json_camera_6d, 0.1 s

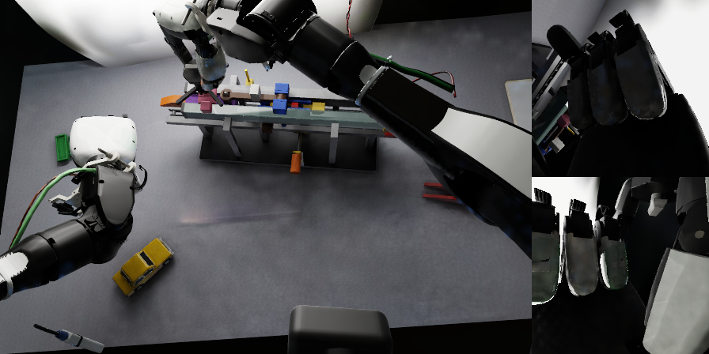R -103 -165 699, -51 68 52, 62 71 -33, 38, tips 48 105 70, 50 42 75, 23 76 8, 36 74 -7, 49 74 -22. L -236 -16 780, 33 11 94, -25 -95 20, 29, tips 27 -107 64, 26 -52 66, 13 -81 2, 28 -79 -10, 44 -78 -23. Camera 852, -11 -29 -95
{"right": {"position": [-0.103, -0.165, 0.699], "rotation": [0.594, -0.159, 0.788, 0.623, 0.711, -0.326], "gripper": 0.038, "thumb": [0.048, 0.105, 0.070], "index": [0.050, 0.042, 0.075], "middle": [0.023, 0.076, 0.008], "ring": [0.036, 0.074, -0.007], "little": [0.049, 0.074, -0.022]}, "left": {"position": [-0.236, -0.016, 0.780], "rotation": [-0.911, 0.300, 0.283, -0.250, -0.947, 0.200], "gripper": 0.029, "thumb": [0.027, -0.107, 0.064], "index": [0.026, -0.052, 0.066], "middle": [0.013, -0.081, 0.002], "ring": [0.028, -0.079, -0.010], "little": [0.044, -0.078, -0.023]}}

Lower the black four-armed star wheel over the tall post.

{"right": {"position": [-0.103, -0.163, 0.705], "rotation": [0.590, -0.163, 0.791, 0.624, 0.714, -0.318], "gripper": 0.000, "thumb": [0.048, 0.105, 0.070], "index": [0.050, 0.042, 0.075], "middle": [0.023, 0.076, 0.008], "ring": [0.036, 0.074, -0.007], "little": [0.049, 0.074, -0.022]}, "left": {"position": [-0.236, -0.016, 0.780], "rotation": [-0.911, 0.300, 0.283, -0.250, -0.948, 0.200], "gripper": 0.035, "thumb": [0.027, -0.107, 0.064], "index": [0.026, -0.053, 0.066], "middle": [0.013, -0.081, 0.003], "ring": [0.028, -0.079, -0.010], "little": [0.044, -0.078, -0.023]}}
